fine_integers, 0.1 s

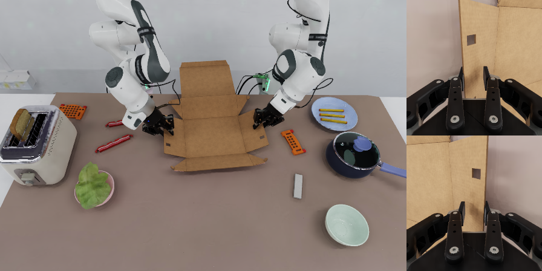R 435 -165 46, -4 40 -92, 10 -91 -40, 32. L 393 213 45, 4 -39 -92, 9 -91 40, 32. Camera 1052 -32 900, -58 1 -81, 0 100 2
43458,-16510,4628,-27266,-1493,266,3157,39294,21288,4484,27312,1341,250,3248

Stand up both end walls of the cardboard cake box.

43171,-13731,7306,-28594,-1560,154,3177,39444,18888,7373,28612,1555,225,3223
